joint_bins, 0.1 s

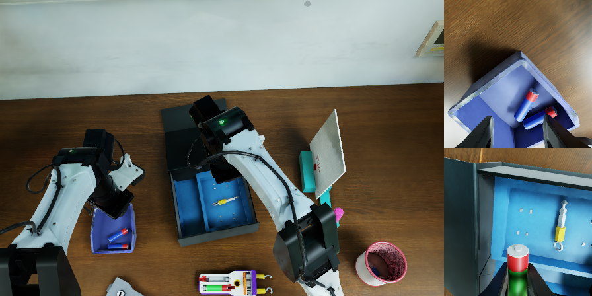R joints 30 139 136 -81 1 104, 436 -9 125, 12 4 -99, -96 -27 -12, 13. L joints -1 110 85 -66 0 33, 359 249 98, -2 0 -100, -55 -83 1, 34. Camera 60 -7 941, 47 0 -88, -3 -100 -1

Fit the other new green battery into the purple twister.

129 117 108 137 126 103 0 128 128 128 128 128 128 84
